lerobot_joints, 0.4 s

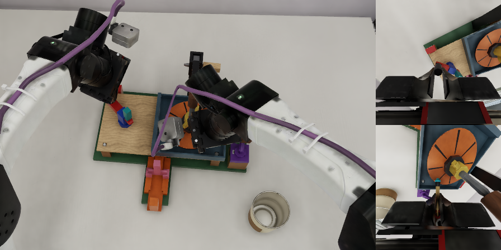R joints 39 106 89 -55 5 -65, 345 -89 112, 27 13 -95, 94 20 29, 9. L joints -18 110 97 -48 4 8, 426 159 129, 43 -22 -88, -46 -89 0, 21. Camera -12 22 863, 44 -4 -90, -1 -100 4
{"right_j1.pos": 38.6, "right_j2.pos": 106.4, "right_j3.pos": 88.7, "right_j4.pos": -54.9, "right_j5.pos": 4.5, "right_j6.pos": -65.0, "right_grip.pos": 10, "left_j1.pos": -18.2, "left_j2.pos": 110.0, "left_j3.pos": 96.6, "left_j4.pos": -47.9, "left_j5.pos": 4.1, "left_j6.pos": 8.4, "left_grip.pos": 23}

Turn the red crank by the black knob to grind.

{"right_j1.pos": 38.6, "right_j2.pos": 106.4, "right_j3.pos": 88.7, "right_j4.pos": -54.9, "right_j5.pos": 4.5, "right_j6.pos": -65.0, "right_grip.pos": 0, "left_j1.pos": -20.8, "left_j2.pos": 113.4, "left_j3.pos": 100.7, "left_j4.pos": -46.9, "left_j5.pos": 4.5, "left_j6.pos": 7.6, "left_grip.pos": 1}
